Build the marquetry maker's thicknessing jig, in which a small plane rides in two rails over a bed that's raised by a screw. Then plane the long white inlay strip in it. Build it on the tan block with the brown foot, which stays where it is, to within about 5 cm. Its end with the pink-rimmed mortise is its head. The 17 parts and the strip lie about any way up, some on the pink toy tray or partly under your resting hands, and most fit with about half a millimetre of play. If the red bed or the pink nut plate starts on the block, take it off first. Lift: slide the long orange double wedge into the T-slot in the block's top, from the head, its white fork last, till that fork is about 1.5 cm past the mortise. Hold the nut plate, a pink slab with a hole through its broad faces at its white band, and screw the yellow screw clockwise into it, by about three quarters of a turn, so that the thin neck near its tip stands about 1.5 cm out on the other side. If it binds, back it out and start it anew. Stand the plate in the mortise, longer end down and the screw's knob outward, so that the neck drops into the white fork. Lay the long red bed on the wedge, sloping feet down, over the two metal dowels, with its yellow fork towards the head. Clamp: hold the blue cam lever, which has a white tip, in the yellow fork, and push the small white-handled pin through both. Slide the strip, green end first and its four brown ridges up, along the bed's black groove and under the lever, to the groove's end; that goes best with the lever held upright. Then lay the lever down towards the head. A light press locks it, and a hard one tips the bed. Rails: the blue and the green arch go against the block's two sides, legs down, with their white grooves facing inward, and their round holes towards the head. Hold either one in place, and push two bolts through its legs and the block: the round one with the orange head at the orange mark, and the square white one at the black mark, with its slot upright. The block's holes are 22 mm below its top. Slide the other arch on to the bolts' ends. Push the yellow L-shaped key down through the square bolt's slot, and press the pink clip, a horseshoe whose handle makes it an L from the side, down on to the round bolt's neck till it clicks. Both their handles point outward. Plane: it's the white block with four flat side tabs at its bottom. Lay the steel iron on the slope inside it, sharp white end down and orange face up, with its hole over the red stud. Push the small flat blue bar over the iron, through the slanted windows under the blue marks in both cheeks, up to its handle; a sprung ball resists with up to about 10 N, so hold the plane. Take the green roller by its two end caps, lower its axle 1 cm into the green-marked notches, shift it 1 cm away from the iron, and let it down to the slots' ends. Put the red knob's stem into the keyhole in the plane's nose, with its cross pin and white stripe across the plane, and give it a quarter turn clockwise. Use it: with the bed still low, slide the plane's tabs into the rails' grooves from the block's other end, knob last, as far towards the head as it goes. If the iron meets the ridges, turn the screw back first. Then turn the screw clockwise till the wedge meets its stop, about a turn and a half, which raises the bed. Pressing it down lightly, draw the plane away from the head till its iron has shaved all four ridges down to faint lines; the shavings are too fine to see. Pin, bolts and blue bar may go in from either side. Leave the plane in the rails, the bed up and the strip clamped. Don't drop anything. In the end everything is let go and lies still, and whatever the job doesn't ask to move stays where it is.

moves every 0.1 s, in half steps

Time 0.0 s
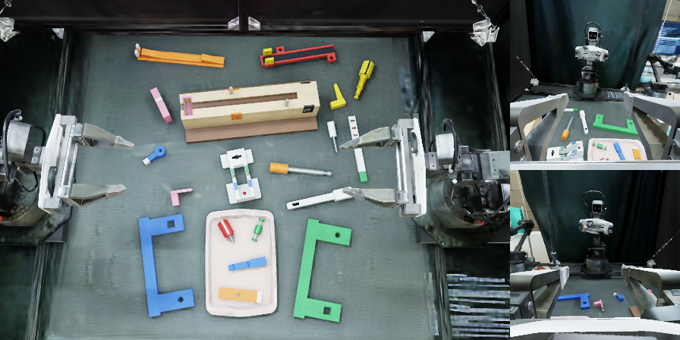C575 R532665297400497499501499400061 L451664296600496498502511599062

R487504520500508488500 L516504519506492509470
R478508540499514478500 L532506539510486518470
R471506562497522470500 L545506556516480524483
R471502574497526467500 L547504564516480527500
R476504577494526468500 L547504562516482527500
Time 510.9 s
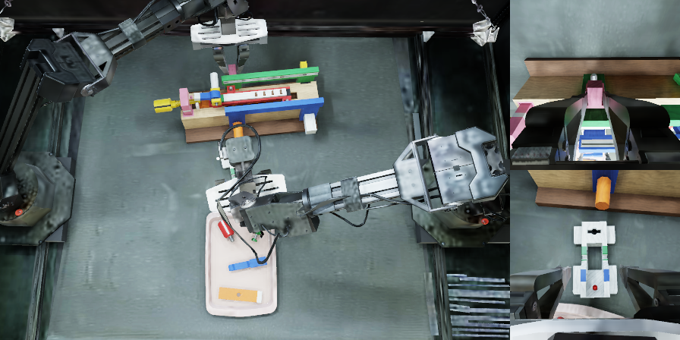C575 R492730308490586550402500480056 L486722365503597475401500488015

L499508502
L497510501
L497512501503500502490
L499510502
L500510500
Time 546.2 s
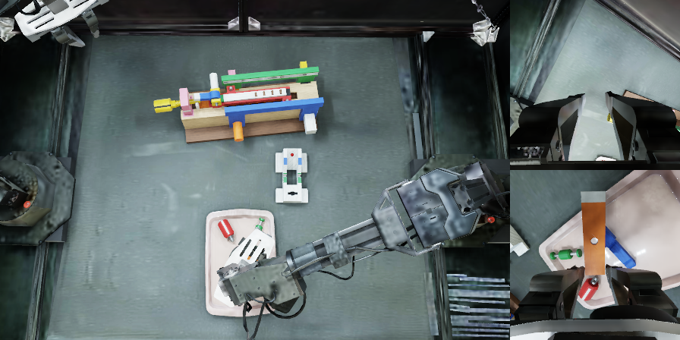C575 R495734270505595530556472578024 L418692367505599509414509449022

R523452566524536517490
R524454564524534517490
R526454565526534518490
R525454567525534520490
R524454564524532522490
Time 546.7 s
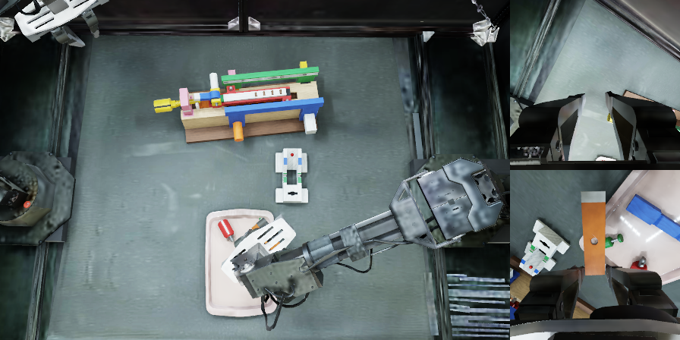C575 R501729283505588547577467555024 L418692367505599509414509449022

R524454564525532525490
R527456563526532526490
R527458563526530526490
R527460563525528527490
R526462561525526527490
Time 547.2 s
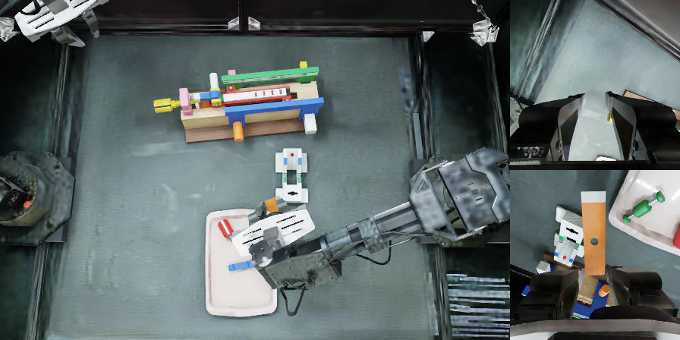C575 R508723295502578563592474530024 L418692367505599509414509449022

R525462558524524526490
R522468551522520525490
R522470549522520525490
R520474548521518527490
R521474546521516527490
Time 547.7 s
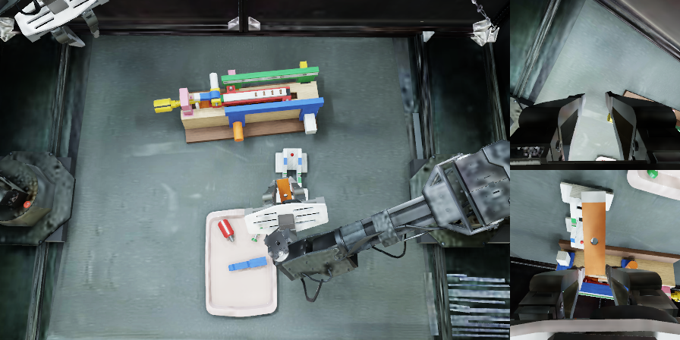C575 R513719305500567574599488512024 L418692367505599509414509449022

R521476546519514526490
R519478545519512526490
R519482542519510526490
R520486543519510526490
R510488530513506517490
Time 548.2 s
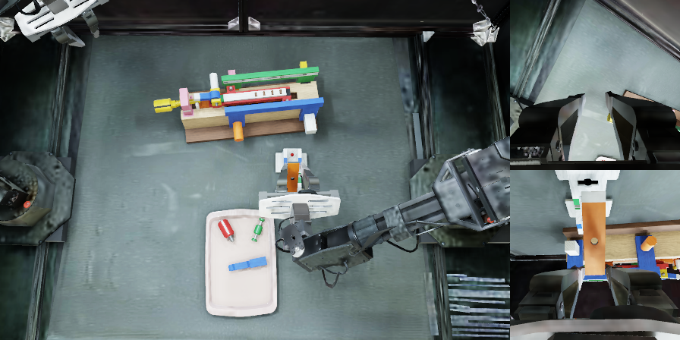C575 R518718313495556583600504503024 L418692367505599509414509449022

R509490527513506517490
R509490527512506519490
R511490528512504519490
R506490520509502512490
R504492517507502511490
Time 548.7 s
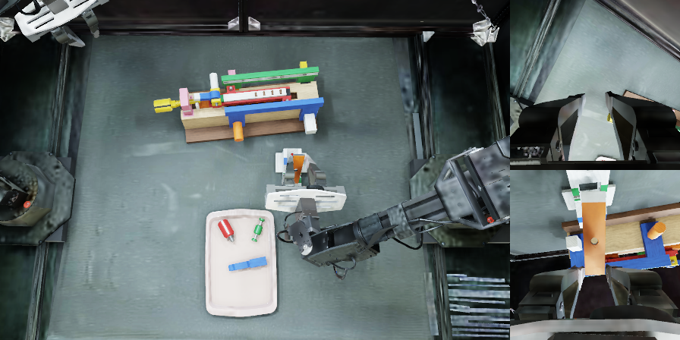C575 R521718317493549587599513501024 L418692367505599509414509449022

R504492517506502513490
R507494519508502514490
R506494520508502514490
R507496519509502512490
R503494514506502509490
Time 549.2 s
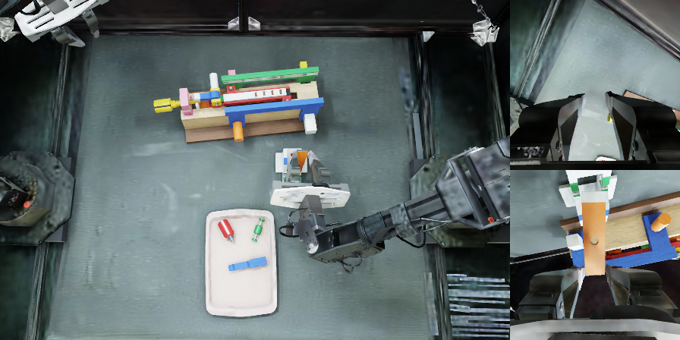C575 R523718319490545589598520501024 L418692367505599509414509449022

R499492509504500505490
R499492506
R499492506
R499492506
R497492505
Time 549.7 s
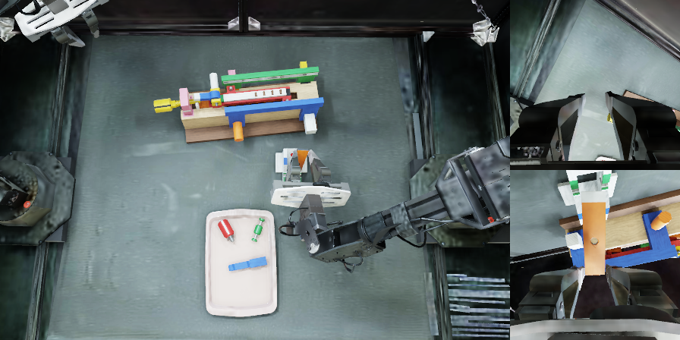C575 R523718320489544589598521502024 L418692367505599509414509449022

R497494505
R498494503
R500494504
R499496502
R499496502
R499496502
R499496502
R499496502
R499496502
R501496503
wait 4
R500504500499502502490
R502512501
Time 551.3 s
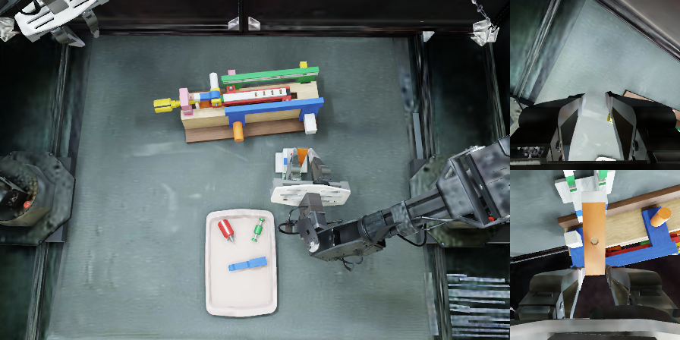C575 R523717320489544589597523501024 L418692367505599509414509449022

R502514501497500501490
R502520501
R502516501
R503514502
R504512500
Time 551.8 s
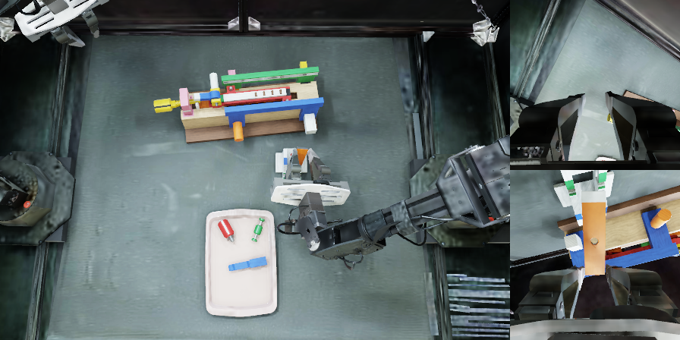C575 R523719321489545589597524500024 L418692367505599509414509449022

R502512501
R502510501
R502510501
R502510501
R503510499
R502510501
R502510501
R503510499
R503510499
R502508501
R503510499
R503510499
R502508501
R502508501
R502508501
R503508499
R503508499
R501508498
R501508498
R502506501
R502506501
R501504498
R501504498
R501504498
R502506501
R502506501
R501504498
R501506498
R500504500
R502504501
R501504498
R501504498
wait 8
R500506500
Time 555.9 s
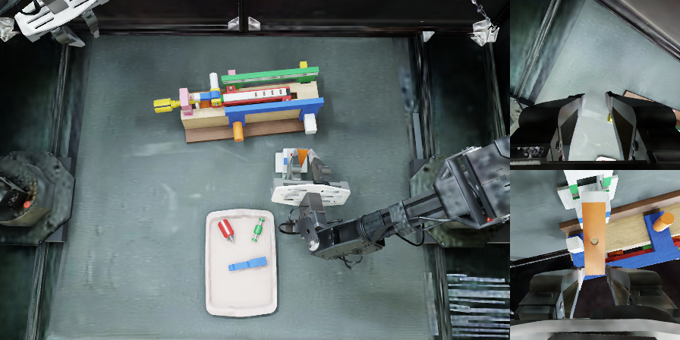C575 R523720321489545589597523500024 L418692367505599509414509449022

R500510500
R500510500500500496490
R500504500500500493490
R497502501500500488490
R490500501499500486490
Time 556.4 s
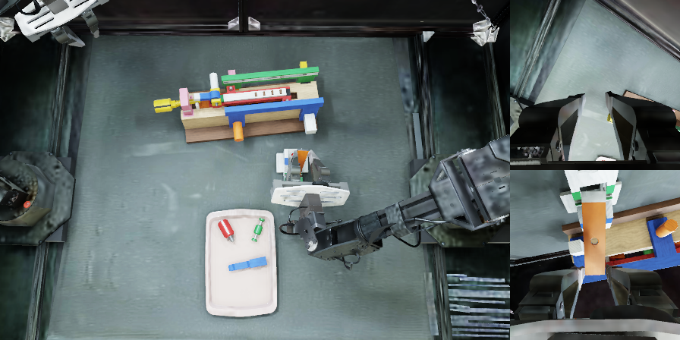C575 R523722321491545589598518501024 L418692367505599509414509449022

R487500502499502483490
R487500502499502483490
R486500503501502484490
R485500502501500484490
R486500503498500487490
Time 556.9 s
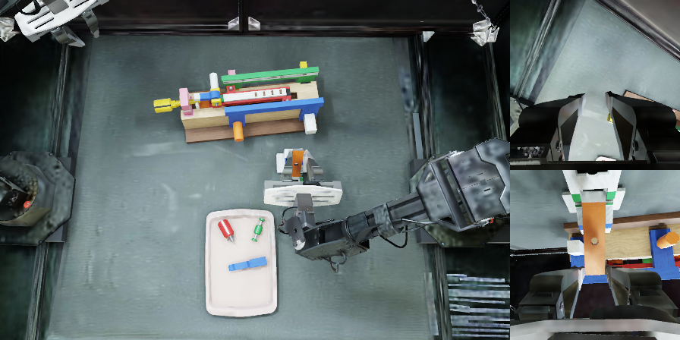C575 R521723321497546589600505501024 L418692367505599509414509449022

R488500504499502490490
R490502508498502496490
R493506512497500498490
R494506513494500499490
R496506514491500499490
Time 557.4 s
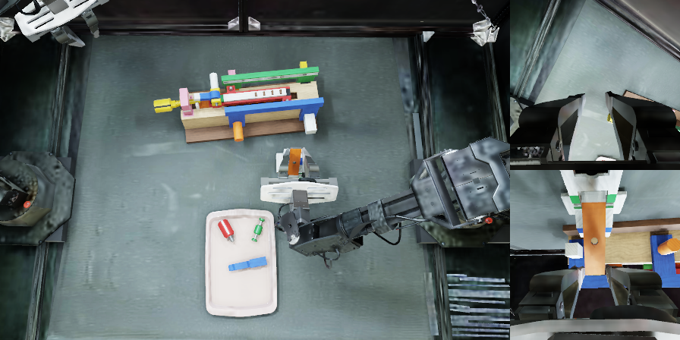C575 R520725323499548588600502500024 L418692367505599509414509449022

R496506514491500499490
R498504515491500499490
R499502513490500501490
R499500513487500502490
R498500511485500502490
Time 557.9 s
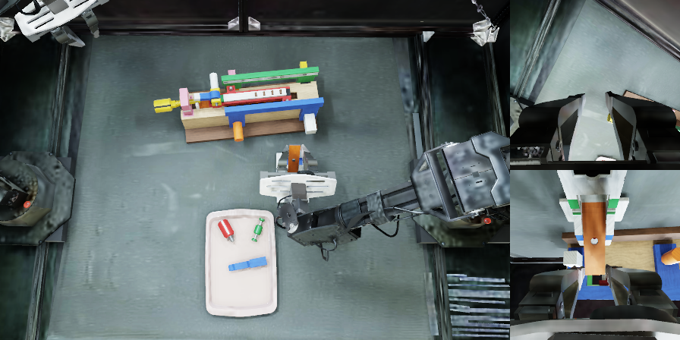C575 R520728325500554584600500500024 L418692367505599509414509449022

R496498510485500502490
R496498510482500503490
R498498508482500503490
R496498510482498503490
R496498510482498503490
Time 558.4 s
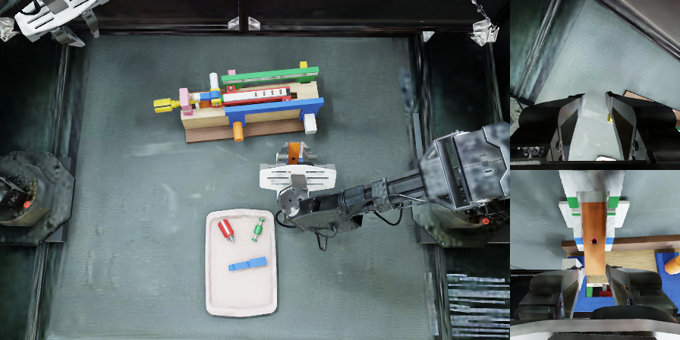C575 R520730327500564576600500500024 L418692367505599509414509449022

R498498508482500503490
R498498508482500503490
R497494505489500503490
R498492503495500504490
R496490502
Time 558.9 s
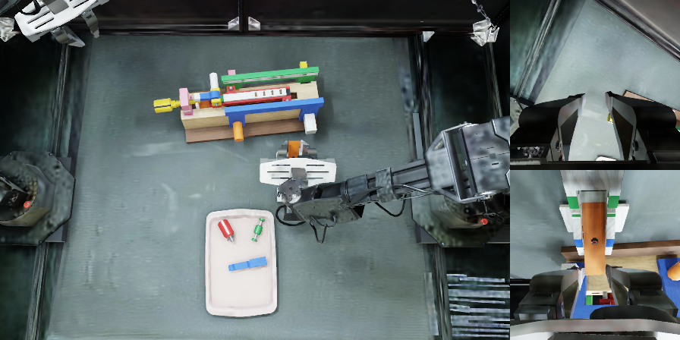C575 R520731328500570571600500500024 L418692367505599509414509449022

R496490502
R496488502
R496488502
R496490502
R496490502
R496490502
R496488502
R496490502
R497490501
R497490501
R497490501
R499490502
R498490503499498502490
R498490503
R499490502
R497490501
R497490501
R497490501
R497490501
R497492501
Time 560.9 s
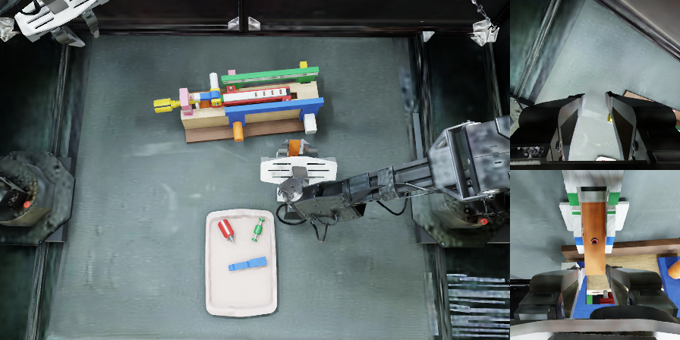C575 R520731329500571571600500500024 L418692367505599509414509449022

R497492501
R497494501
R497494501
R497492501
R497494501
hold
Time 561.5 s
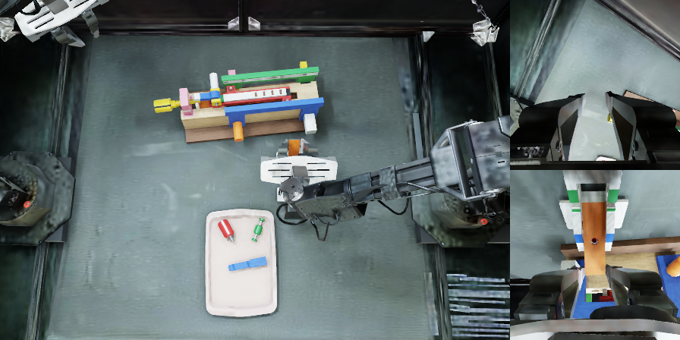C575 R520730329499571570600501500024 L418692367505599509414509449022

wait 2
R499498502
R500498504
R500500504
R500502504
R501504503
R501504503
R501506503
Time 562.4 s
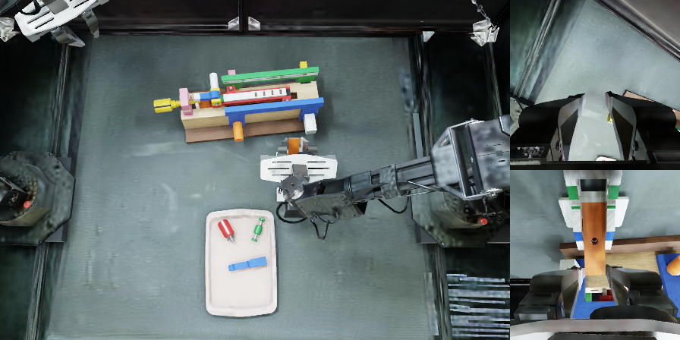C575 R520730330499571570600501501024 L418692367505599509414509449022

R502506504
R501506503
R501508503
R501508503
R501508503
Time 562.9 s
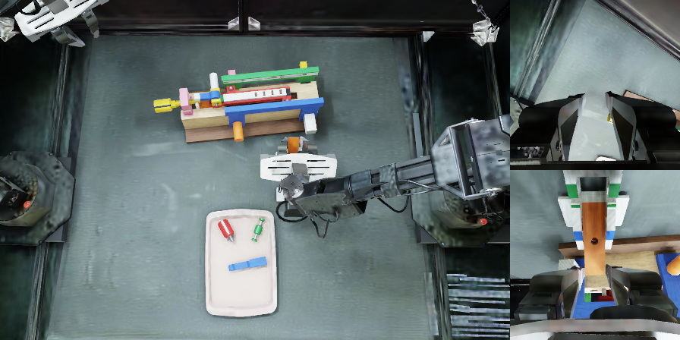C575 R520730330498571570600502501024 L418692367505599509414509449022

R503508502
R502508501
R502506501
R504508500
R502506501
R504508500
R502506501
R502506501
R502506501
R502506501
R502506501
R503506499
R501504498
R500502496
R499500494
R500500496
R500500493
R498498492
